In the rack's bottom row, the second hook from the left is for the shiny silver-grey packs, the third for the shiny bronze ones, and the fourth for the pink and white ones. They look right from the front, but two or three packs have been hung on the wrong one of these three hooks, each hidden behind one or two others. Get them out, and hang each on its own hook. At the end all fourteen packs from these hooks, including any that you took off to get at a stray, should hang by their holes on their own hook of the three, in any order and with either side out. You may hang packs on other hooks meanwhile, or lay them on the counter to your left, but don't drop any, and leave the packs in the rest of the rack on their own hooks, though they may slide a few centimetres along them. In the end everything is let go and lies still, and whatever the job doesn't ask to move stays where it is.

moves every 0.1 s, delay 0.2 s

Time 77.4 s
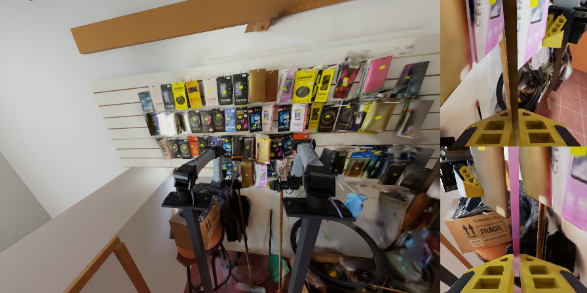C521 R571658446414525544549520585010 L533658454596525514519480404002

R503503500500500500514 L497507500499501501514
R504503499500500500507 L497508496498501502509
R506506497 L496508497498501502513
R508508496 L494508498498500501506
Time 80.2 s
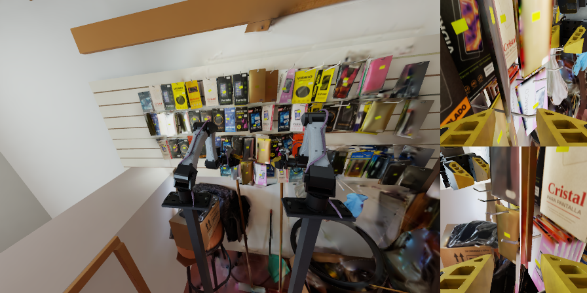C521 R578611447417514554554502584038 L528606460596511526525507403034

R502497504 L506511499493499501500
R503498504 L504507501496499501500
R502498503 L503505501497499501500
R502499503 L503505501497499501500
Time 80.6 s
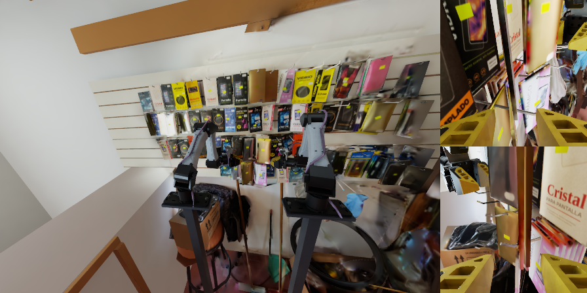C521 R577611448417514554555502584038 L528609461596513525525502403034

R502499503 L503504500
R501499502 L503503500
R501500501 L503503500
L502502501
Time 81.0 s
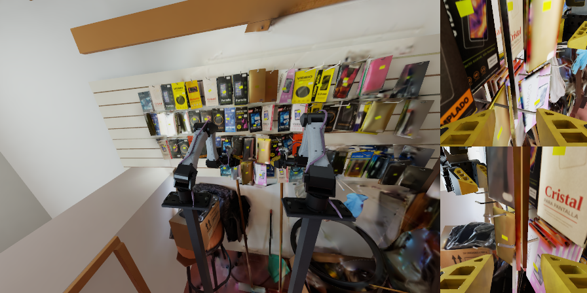C521 R578611449417514555555500583038 L529610461596514525525501403034

L501502501
hold
hold
hold
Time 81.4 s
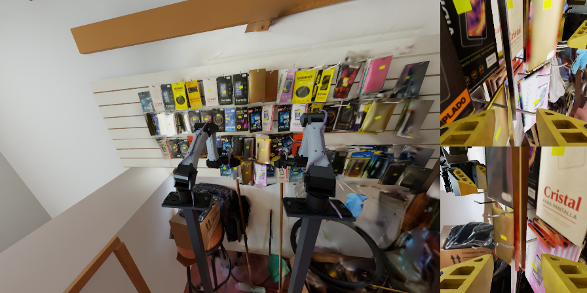C521 R578611449418514555555500583038 L529611461596515525526500403034

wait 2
R498500501 L503499499
R497500501 L505499499
R494501502 L508499500
R491501503 L509500501
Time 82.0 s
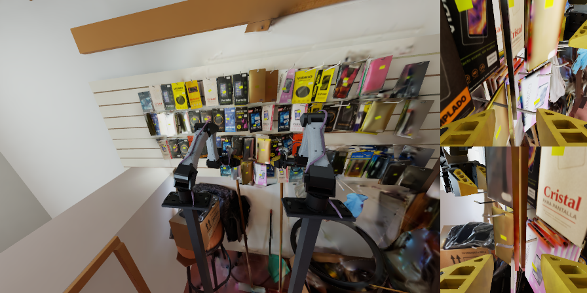C521 R578611449418514555556500583038 L530611461595515526526499403034

R489501504 L510501502
R488501504 L510502502
R489501504 L510502502
R490501504 L509502502
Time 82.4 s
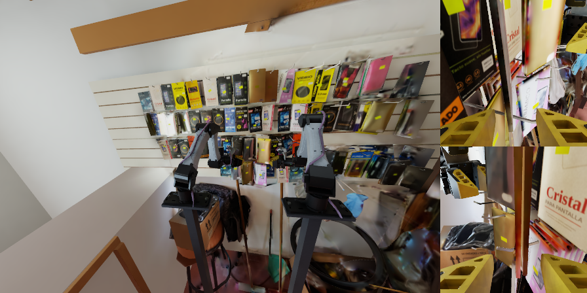C521 R575611450417514554555500584038 L533611461596515525525500403034

R492501502 L506501502
R494500501 L504501501
R498500499499501500487 L499500503500499499481
R500500498499501500487 L496499505500499499481
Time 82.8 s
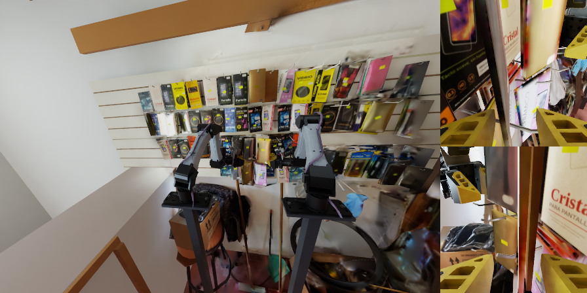C521 R572611451417514555555499584038 L536611461596515525525500403034

R500501497499501500492 L495498505500499499490
R499501500499500500491 L498497506501500500495
R498501502499500500491 L502497506501500500495
R497501505499500500495 L503498507
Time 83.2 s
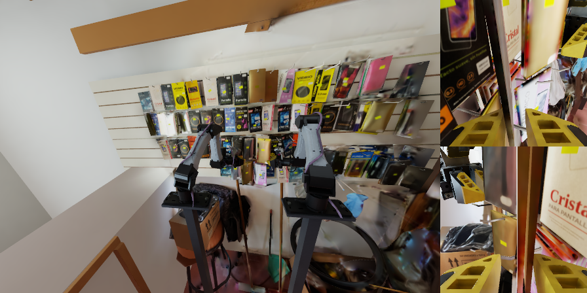C521 R572611452418514555555499583020 L536612461596515525526499403013

R497501504499500501492 L502499505
R497502502499500501492 L500501503
R498501500499500501495 L498502502
L498501501
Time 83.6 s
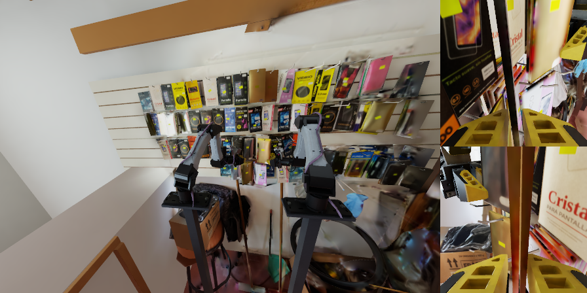C521 R572612453418514555555500583011 L537611463596514525526499403012

R499498501 L498501502
R499498501 L498500502
R499499501 L498500501
hold
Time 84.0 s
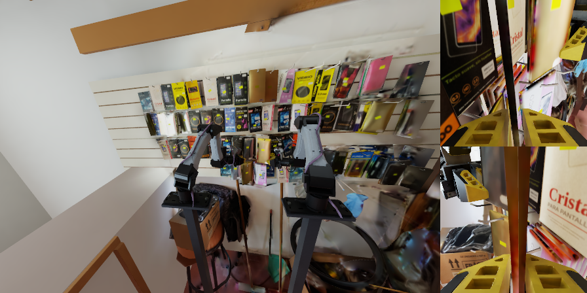C521 R572612453418514555555501583010 L537611463596515525526499403012

R499499501500500500489 L500500500501500500488
R500499500500500500489 L500500500501500500488
R500500500500500499495
R499500500500500499496
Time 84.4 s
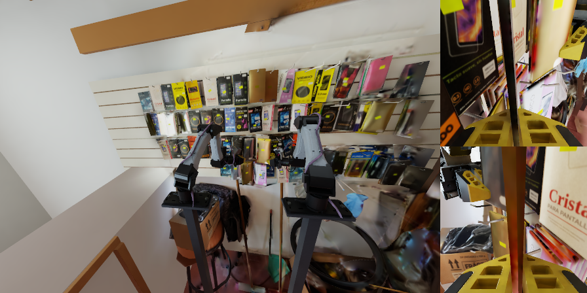C521 R572612453418514555555501583005 L536611464595515527527499404002

L500500498
L500500498
L500500498
L500500498
L500500498
L500500498
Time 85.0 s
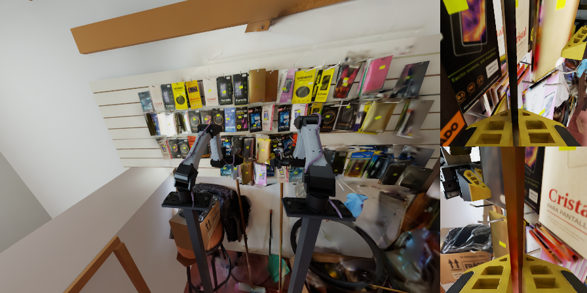C521 R572612453418514555556501583005 L536611464595515527527499404002

L500500498
L500500498
hold
hold
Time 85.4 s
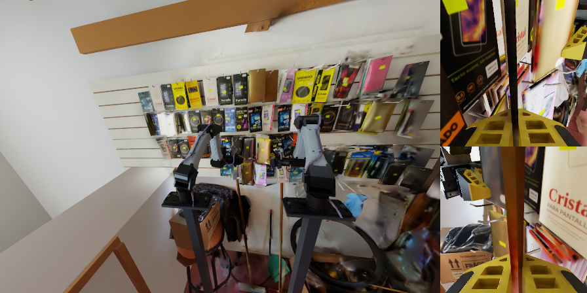C521 R572612453418514555555501583005 L536611464595515527527499404002

hold
L502499498501501497498
L503499498501500495498
L503497499500500495498
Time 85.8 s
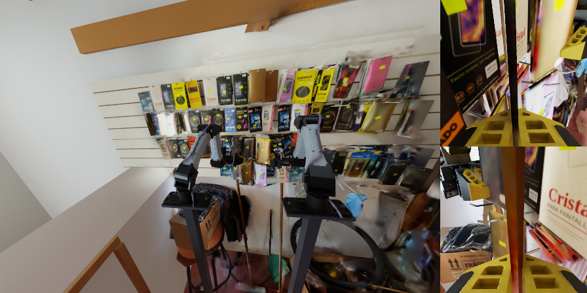C521 R572612453418515555556500583005 L536611464596513526526501404002

L503496500499500496498
L501493493495501498498
L499490486492502500498
L495487475487503502498
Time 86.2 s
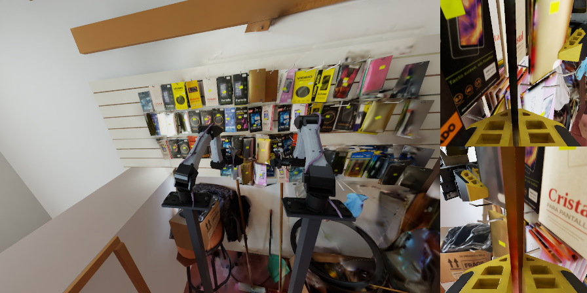C521 R572612453418515555556500583005 L536611463596510526526501403002

L492483467484505504499
R498498500501500502496 L492482465485506504499
R497497500503500504496 L493483465486508504499
R497496500503500505496 L496485467491508502499
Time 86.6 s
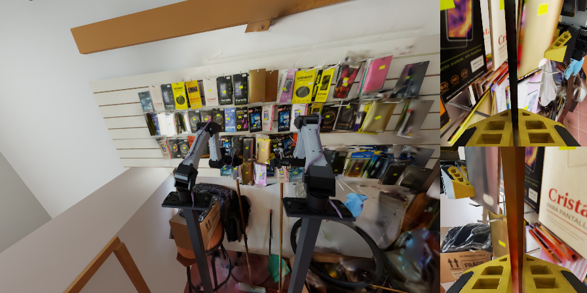C521 R572612453418515555556501583005 L533609455595518524526486404002

R497495500505499504496 L497490469494507501499
R498495497503498503496 L499493481497502500498
R499494495502498502496 L501490490
R499492487499497501496 L496490487
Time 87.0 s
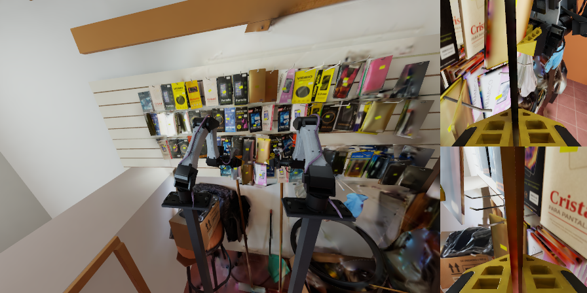C521 R570611453418512556557503582005 L531609444596523514519478404002

R499488479496496501496 L490493480503498498498
R500482471493494500496 L483507484503496498498
R501480466493493499496 L480519495504494498498
R500480464494491499496 L477538504503493500498
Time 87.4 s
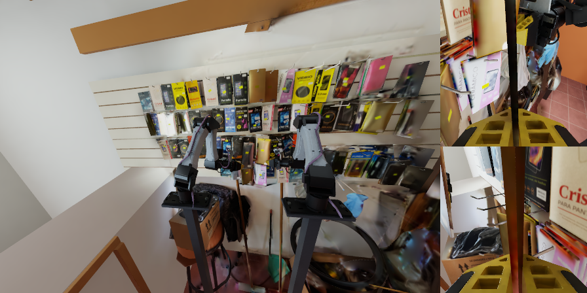C521 R569611447418516555557513581005 L528611436596523513518477404002

R498483461493490501496 L470550508502492503498
R496486464498491502496 L469553512502493503498
R494489467502492503496 L471553515504494503498
R493491473505494504496 L474549516505497500498
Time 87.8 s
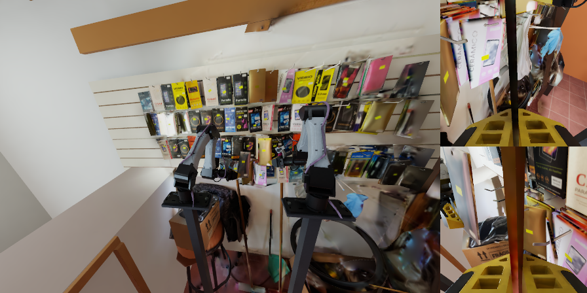C521 R570607437417527549554521581005 L519632435594528518525475406002

R494494478505495505496 L476545515505500498498
R489511491504497505496 L478542518506504495498
R483526501505498505496 L479540519505508494498
R475544504504499506496 L483533515502507495498
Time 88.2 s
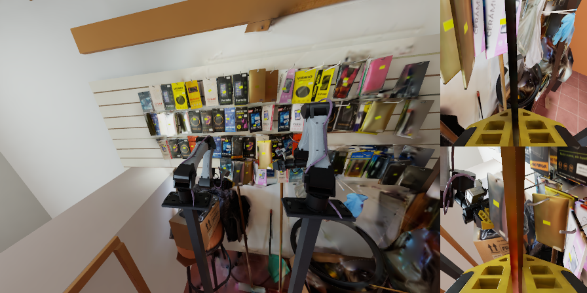C521 R566610431415527545551519584005 L511649440595524520525480405002

R474553504503500506496 L486526508499505498498
R478550510505502504496 L494515503496504499498
R481544516508503502496 L498508503495502500498
R482542520510503501496 L500504505495501500498
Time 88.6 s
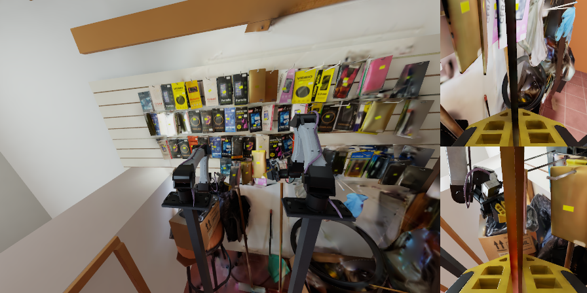C521 R556629427412526541547526584005 L507656443596521516520484403002

R481543518509503501496 L499502504496500500498
R481545516507503501496 L499501503496499500498
R481546515505503501496 L499501503496499500498
R488536521504504502496 L498501503496499500498
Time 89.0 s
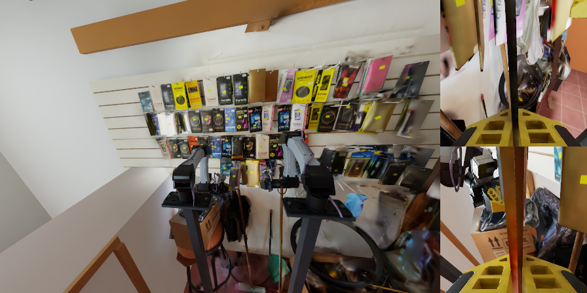C521 R547646431412525541547522586005 L507657443597520514518483403002

R494526525503505503496 L498501503496499500498
R502511523503505503496 L498500503496498500498
R506503516502504503496 L499500503497498500498
R507500506501502503496 L499499503
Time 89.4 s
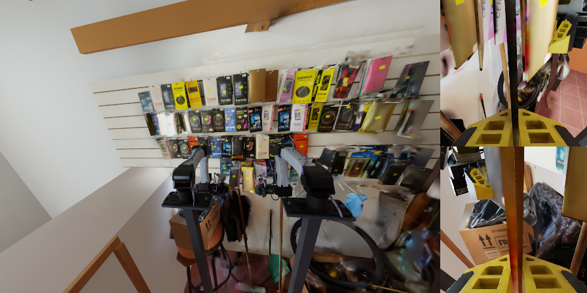C521 R542657437413523544548519586005 L507657443597521514518482403002

R506501501 L499499503
R506501500 L499499503
R506502499 L500499503
R506502499 L500499502
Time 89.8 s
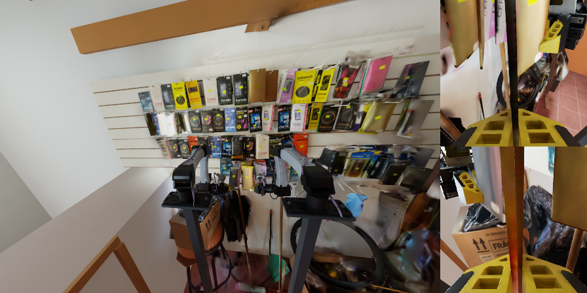C521 R542657439413523545549519585005 L507657443597521514519479404002

R506502499 L500499502
R505501498 L500499502
R504499498 L500499502
R503498499 L500499502
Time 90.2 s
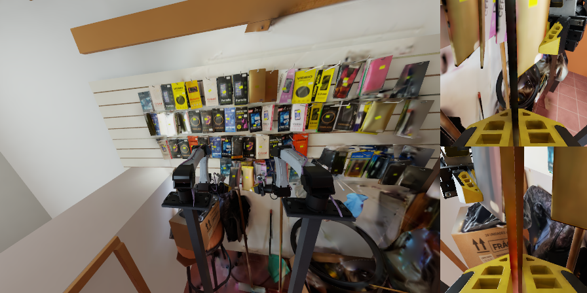C521 R542658439413522545549520585005 L507657444597521515519479404002

R502498500 L500499502
L500499501
L501499501
hold
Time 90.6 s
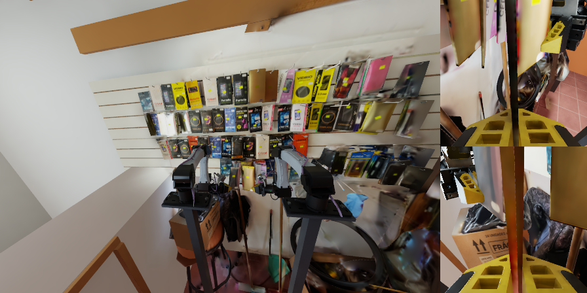C521 R543657439413521545549519585005 L506657444597521515520479404002

hold
hold
hold
R501501502 L499498501
